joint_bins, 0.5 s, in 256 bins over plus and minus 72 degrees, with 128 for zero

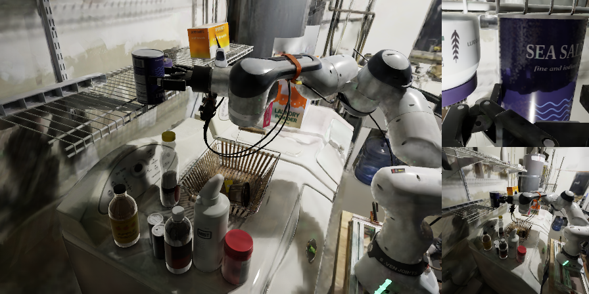R joints 109 -61 -84 -124 9 215 -68, 742 40 388, 94 34 2, -34 94 0, 88. Camera 262 657 632, 33 -78 -53, -91 -42 6

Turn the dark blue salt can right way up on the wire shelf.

133 129 124 133 125 126 131 255
